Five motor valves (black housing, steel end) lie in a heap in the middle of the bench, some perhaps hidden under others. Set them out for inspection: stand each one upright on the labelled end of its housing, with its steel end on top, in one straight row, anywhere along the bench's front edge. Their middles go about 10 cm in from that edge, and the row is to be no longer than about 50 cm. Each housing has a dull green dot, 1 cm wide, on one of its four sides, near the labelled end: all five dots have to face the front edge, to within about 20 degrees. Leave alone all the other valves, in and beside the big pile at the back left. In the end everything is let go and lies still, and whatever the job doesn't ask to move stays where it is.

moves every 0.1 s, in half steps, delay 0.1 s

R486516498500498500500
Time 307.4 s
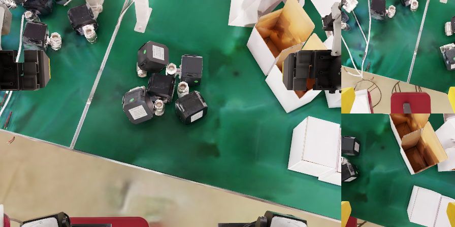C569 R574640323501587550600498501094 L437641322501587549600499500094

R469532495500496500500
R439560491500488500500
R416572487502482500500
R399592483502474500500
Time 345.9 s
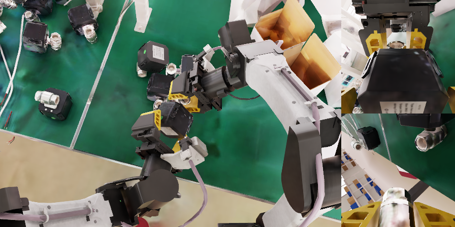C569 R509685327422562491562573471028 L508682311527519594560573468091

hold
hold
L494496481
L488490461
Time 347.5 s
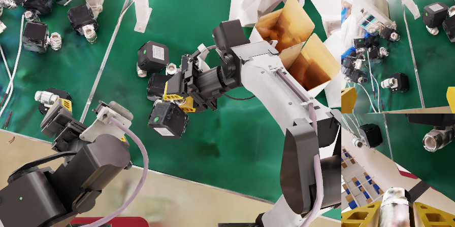C569 R505685326422561491562575477028 L466656307491555583578556472091

R407450515580464497490 L421452547444462434500
R411454512590460496490 L421444551454462429500
R417462517600460497490 L431442552470472435500
R420470519604460498490 L442444553483480442500
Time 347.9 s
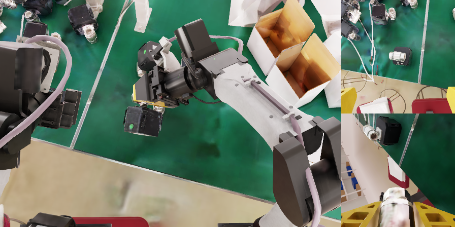C569 R487681326422562497561577518028 L445647316485581556597523493091

R424490519604462498490 L462456539493492457500
R425510516602464496490 L473458531501500470500
R422520519605466500490 L494478515502506484500
R414528522605470502490 L503494506503508492500
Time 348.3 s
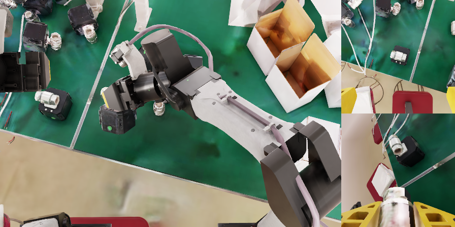C569 R471678327417554510545557569028 L436641322496588548600502504091

R420562523595478499490 L508502499502508496500
R428586520586484498490 L504500498502506498500
R460600523566494497490 L502500498502506498500
R487600524548500495490 L502500498502506498500
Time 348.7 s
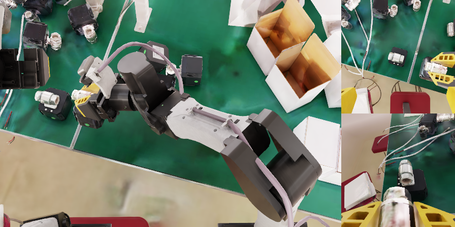C569 R455684328409538518526519595028 L437641323499588548600500503091

R503580526529506493490
R505556526519508494490
R505526526516510496490
R505510526514510496490
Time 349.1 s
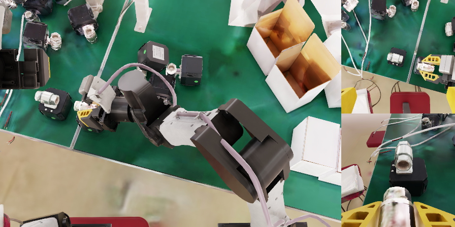C569 R454697327409536519523508597028 L437641323500587548600499501091

R505504524512510497490
R505504524510510497490
R505504524510512497490
R505504524510512497490
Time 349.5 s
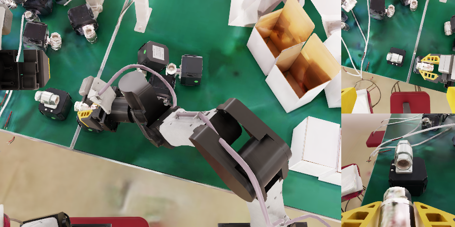C569 R454697328409536520523506597028 L437641322501588548600499500091

R504506522508510497490
R504506516506506497490
R501504510
R501498506
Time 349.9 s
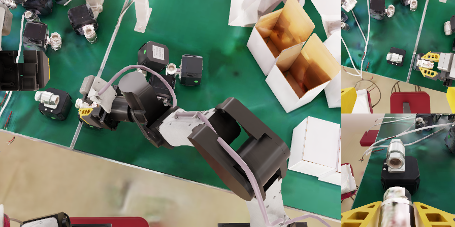C569 R454698330410537524527502596028 L437641322501587549600499500091

R500496504
R500496502
hold
hold
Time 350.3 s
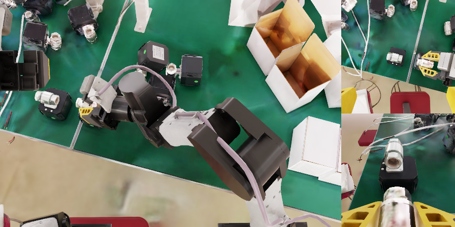C569 R454698330410536525527501596028 L437641322501587549600499500091

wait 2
R498504498
R498512496498500502490
R500520496
R502528496
R503526494
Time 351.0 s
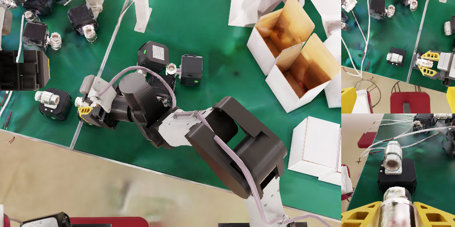C569 R454699331410534526527500596028 L437641322501587549600499500091

R504518496
R504514496
R504514496
R503514494
R503514494
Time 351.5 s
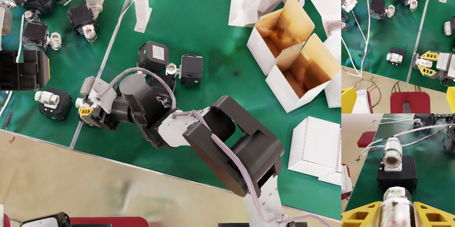C569 R454700331410534526527500596028 L437641322501587549600499500091

R504514496494500499534
R504514496494500499534
R503516494494500499521
R504516496
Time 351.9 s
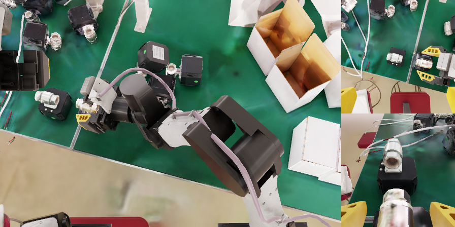C569 R454699331409534526527501596061 L437641322501587549600499500091

R518498496498500500500
R532476496
R549462490
R561440491507502505500
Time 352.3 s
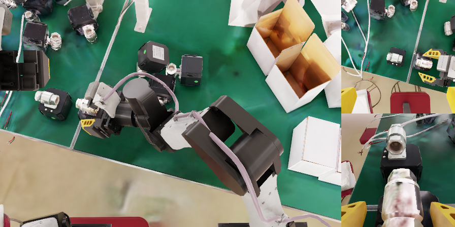C569 R457703328410537524527504596062 L437641322501587549600499500091

R581430485509504505500
R592428480508504503500
R615416485506514497533
R630404489505526493533
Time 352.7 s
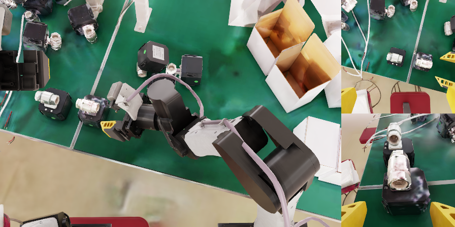C569 R472698325412539526531507595071 L437641322501587549600499500091

R638390496505538489514 L517518494500500502500
R640386506506548485500 L535532490500502504500
R643378518504558481500 L569560484503504506500
R646372524504566479500 L593576485507506507500
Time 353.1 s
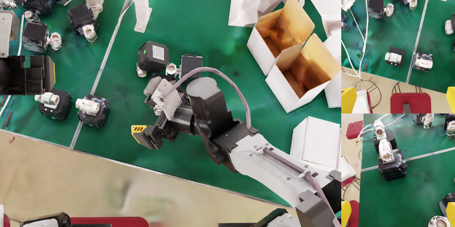C569 R495685321423551539550510586093 L440645322500587550600500498091

R646364532502572480500 L611596481509506507500
R649354535502576482500 L613606483511502507500
R654368531496576478500 L613610483515500504500
R656384529489576477500 L609610484519498504500
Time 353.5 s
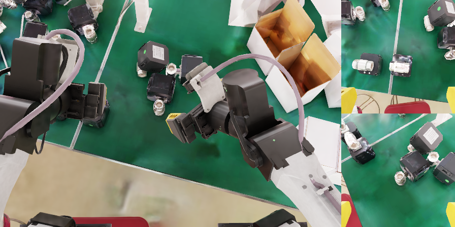C569 R520671321449567554577509563093 L462661320505582557599504486091

R658386524490572479500 L607614484520498500500
R657384520490570479500 L607618486522498498500
R655388515490562481500 L600620495520498496500
R652390511490554483500 L593622502516496496500
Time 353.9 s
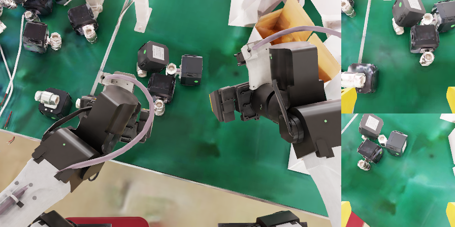C569 R545657322479581555596505528093 L485679319514572568598502478091

R636402507492540487500 L561606521508494499500
R619416505496528486500 L534586536504494500500
R587438502499512488500 L517556542
R564452501501504490500 L510544537
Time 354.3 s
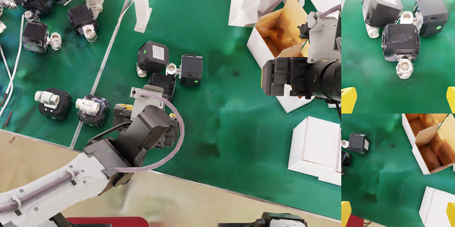C569 R567645323498587549600502501093 L497695324518565574598498478091

R534464498503496492500 L503530524
R514470498507494493500 L504512514
R502474498507492493500 L509500509
R502476496507494495500 L509498509
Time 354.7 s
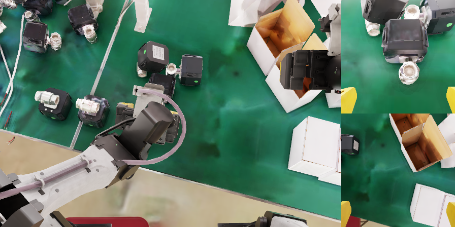C569 R573643323500588547600500499093 L497700326515567573598500481091

R502476496507496495500 L509498509
R502476496507496495500 L509498507
R502480496506496495500 L511496507
R502486496 L509494507
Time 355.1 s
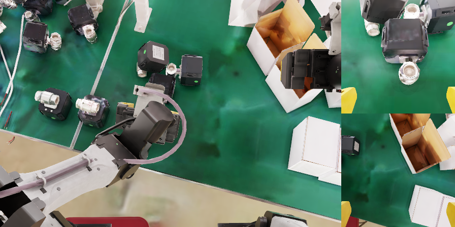C569 R573641323501588548600499500093 L497700327515567573598501480091

R502490496 L506494503
R502494496 L502498502
R502496496
R500496496
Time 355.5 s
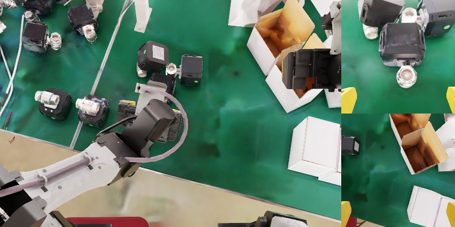C569 R574640323501587549600498502093 L498699327515567573598500479091

R500496498
hold
hold
hold
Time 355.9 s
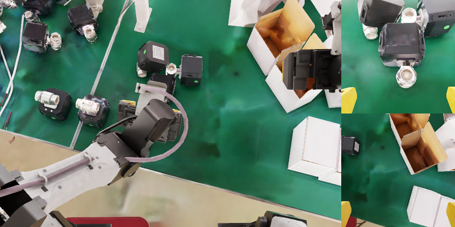C569 R574640323501587549600498501093 L498699328515567573598500479091

hold
L503512512504500496500
L507524525505498493500
L506546540
L503564546
L505560546
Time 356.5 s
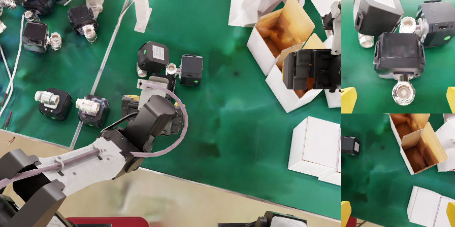C569 R574640323501587550600498501093 L500703334517563576598497481091

L511544545
L512530535
L509524527
L506518517
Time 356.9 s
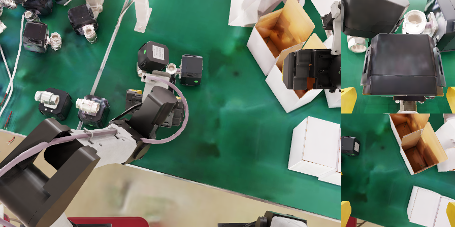C569 R574640323501587550600498501093 L501711341516565575598498481091

L504514516
L503508510
L500506504
L500502502502502500489
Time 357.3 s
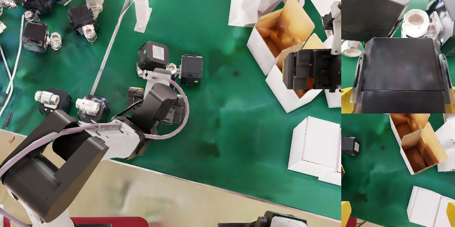C569 R574640323501587550600498501093 L502713343516565574598498480091

L500502500502502500489
L498506498500500500487
L498508498498500500492
L496508496498500500474
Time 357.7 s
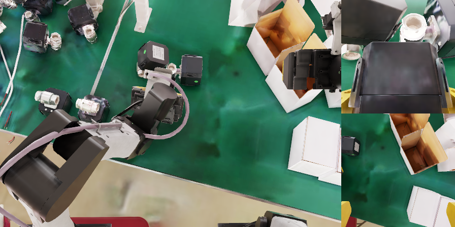C569 R574640323501587550600498501093 L502713344517564575598498480075

L498504498500500500477
L498504498500500500484
L498504498500500500484
L498484496500500500484
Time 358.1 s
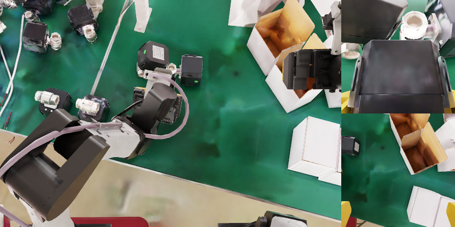C569 R574640323501587550600498501093 L502713344517564575598498480067

L497462494
L499438494
L500412500
L507376511511498493490
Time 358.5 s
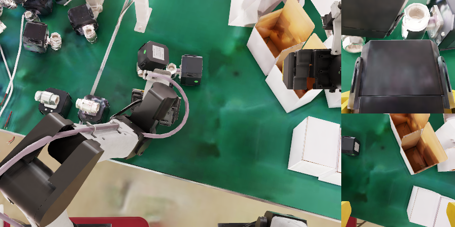C569 R574640323501587550600498501093 L500712341515569571598500479066

L514342521517498488490
L519314526519502494490
L519306524516506502490
L509344511505518528490
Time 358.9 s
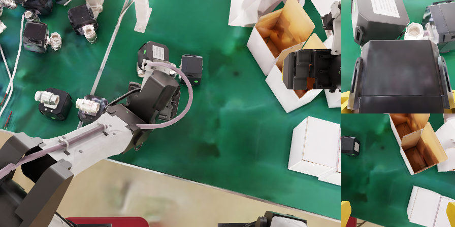C569 R574640323501587550600498501093 L500698340513572568598503478066

L500380500497528547490
L487422487489540564490
L480448482486546572490
L480472480482554574490
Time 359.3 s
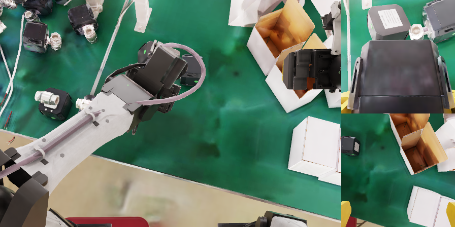C569 R574640323501587550600498501093 L496686337501583556590524463066

L481484478477558577490
L482484480474562575490
L484480484472566572490
L482480484469568568490
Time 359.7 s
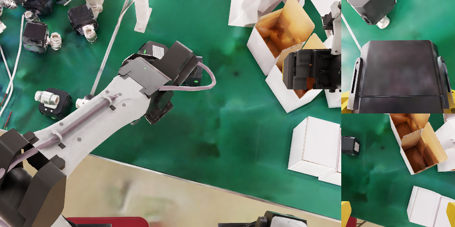C569 R574640323501587550600498501093 L491689330480590538560542432066

L480484482465568568490
L480490482461570567490
L480496482457570565490
L483508488455570561490
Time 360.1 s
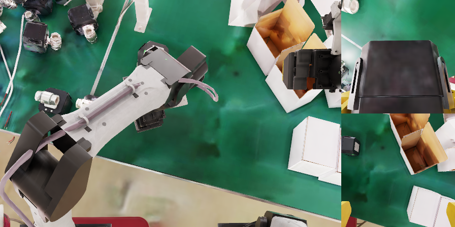C569 R574640323501587550600498501093 L486691324459589523520533408066

L487520491450570560490
L492540499459558549490
L494554503466548538490
L497542508484532522490
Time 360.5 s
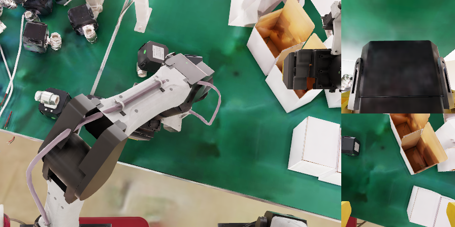C569 R574640323501587550600498501093 L483699321442581512486505401066

L499530508496520515490
L496508502499514512490
L496496500501510510490
L494490499503510510490
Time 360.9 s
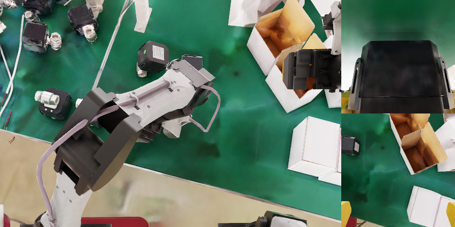C569 R574640323501587550600498501093 L484706323440579512479499402066

L496490498503508510490
L494488499503508510490
L496486500503508510490
L496488498503506508490
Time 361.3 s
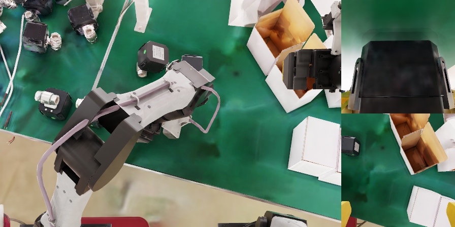C569 R574640323501587550600498501093 L484706323440579513478499403066

L496490498503504506490
L496494498
L498494498
L500494500
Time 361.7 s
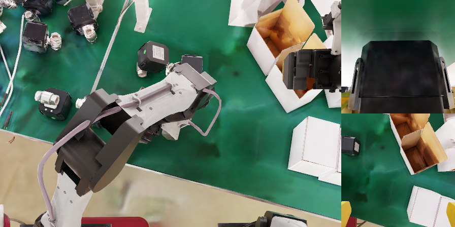C569 R574640323501587550600498501093 L483705323437577515475499403066

L502496500
L502496500
L502496500
L502496500
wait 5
L500510500502500496490
L498522500501500494490
L500526500
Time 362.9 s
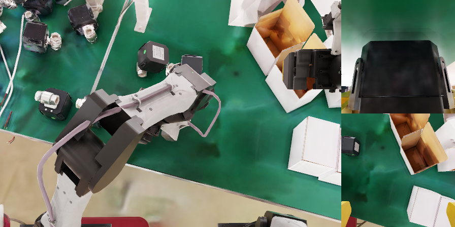C569 R574640323501587550600498501093 L483706322438577516475499403066

L498524498
L500516500
L500512500
L502510502
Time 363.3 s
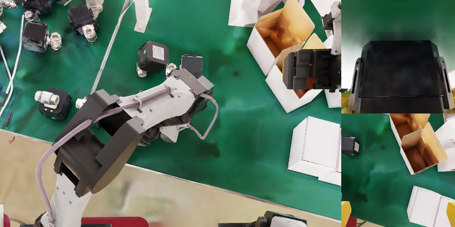C569 R574640323501587550600498501093 L483708322438577516475500403066

L502510502
L502510502
L502510502
L500510500498500498526
L498510500498500500526
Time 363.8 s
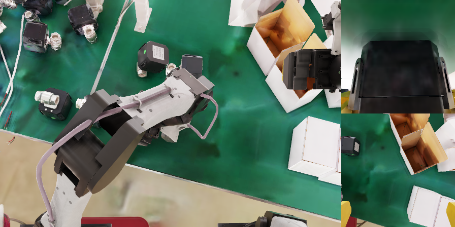C569 R574640323501587550600498501093 L483709322439577517475501403070

L498508498498500500517
L498508498
L502484504500500498500
L507458509504500496500
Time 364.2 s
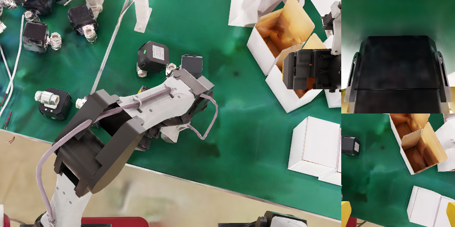C569 R574640323501587550600498501093 L483709322439577517474500403091

L511434509505500493500
L513414513507500491500
L513394513509498491500
L511382509507498491500
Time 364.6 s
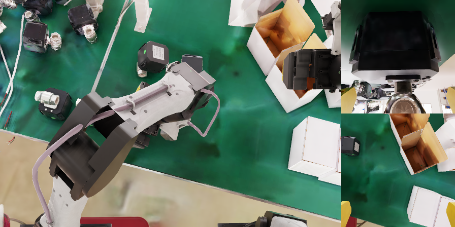C569 R574640323501587550600498501093 L483700322438577516474499403091

L507368523506488463500
L502358538505480435500
L492374567498474408500
L488400586488476393500
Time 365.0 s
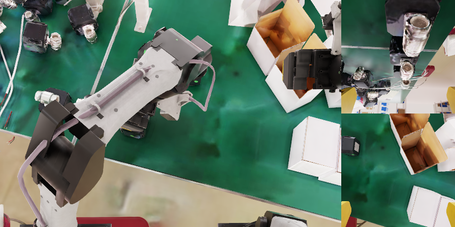C569 R574640323501587550600498501093 L482679327453587514482507402091

L491448602479488382500
L500480611476500374500
L513532613473512370500
L525564616475516364500
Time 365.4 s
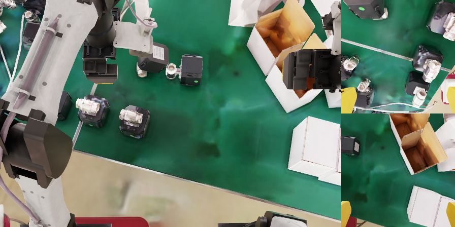C569 R574640323501587550600498501093 L472668346505600509503508400091

L545588600483514371500
L560594586492508378500
L580568551503506403500
L593548522508504425500
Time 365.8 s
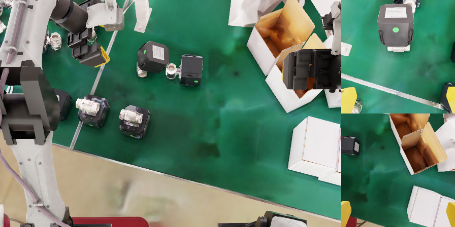C569 R574640323501587550600498501093 L471685364557582502504499400091

L587532502502502449500
L575518489494502466500
L557490491493500477500
L538482494494500483500
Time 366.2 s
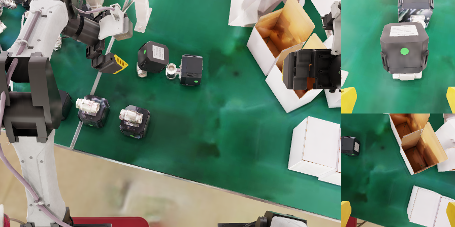C569 R574640323501587550600498501093 L481696366573569503502502400091

L524480497496498486500
L518480498497498488500
L518482498497498488500
L518482496497498488500
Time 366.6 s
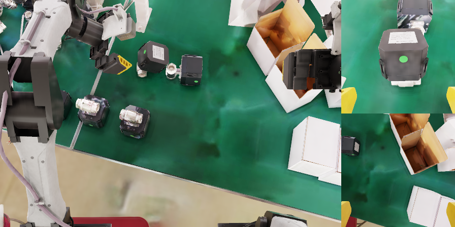C569 R574640323501587550600498501093 L482696366574567503502501400091

L516484496499500490500
L512486499499500494500
L508488501
L504490502
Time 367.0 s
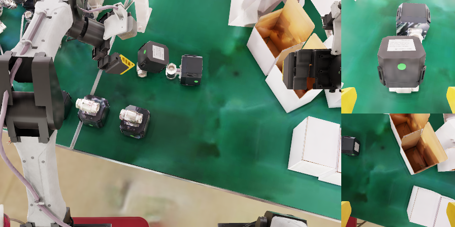C569 R574640323501587550600498501093 L484695365577564502503499400091

L500492502
L498492502
L498494502
hold
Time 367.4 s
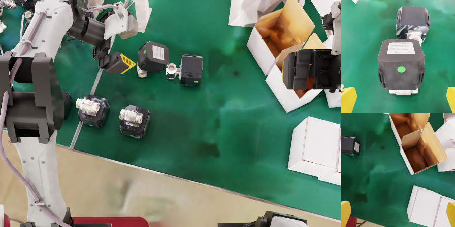C569 R574640323501587550600498501093 L485694365577564502503499400091

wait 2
L510504501
L520508500
L542526497
L555544492494498503500
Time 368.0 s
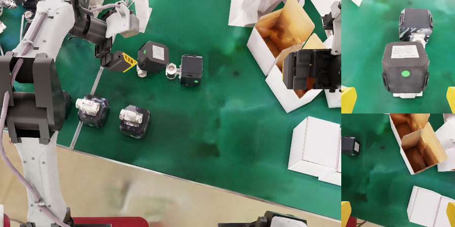C569 R574640323501587550600498501093 L487693367577563504503503400091

L555556488490496503500
L549560486487496506500
L533552490487494506500
L523548493489494505500
